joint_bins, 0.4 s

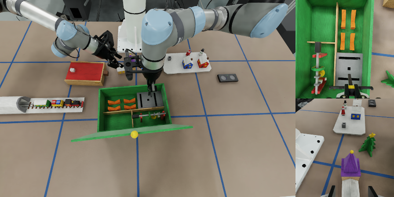R joints 24 -74 99 -32 119 -11, 281 -90 92, -11 63 -77, 98 18 0, 66. L joints -39 -144 -89 -75 -117 24, 509 59 187, -1 0 -100, -99 -10 1, 14. Camera 804 7 707, -41 7 -91, 6 100 5

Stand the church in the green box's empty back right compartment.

128 128 128 128 128 128 192 130 130 132 121 129 129 0
